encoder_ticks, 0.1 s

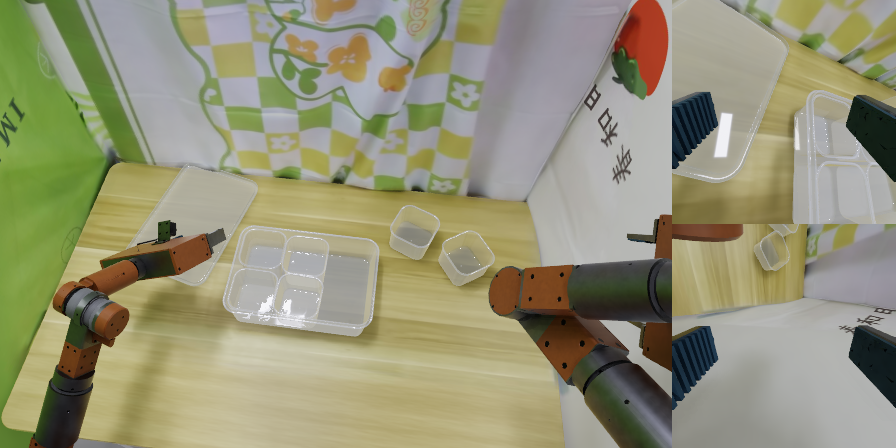R joints -29 108 111 -142 125 -150 26, 383 -363 378, 56 0 -83, 83 0 56, 88. L joints -89 -88 107 -131 -4 78 -31, 513 290 116, 72 -29 -63, 1 -90 43, 88. Camera 67 -24 953, 52 6 -85, 12 -99 0
1714,3272,3311,436,3465,339,2339,88,1037,1047,3271,559,2001,2938,1690,88

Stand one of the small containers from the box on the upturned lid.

1714,3272,3311,436,3465,339,2339,88,959,1049,3291,553,1926,3076,1642,88
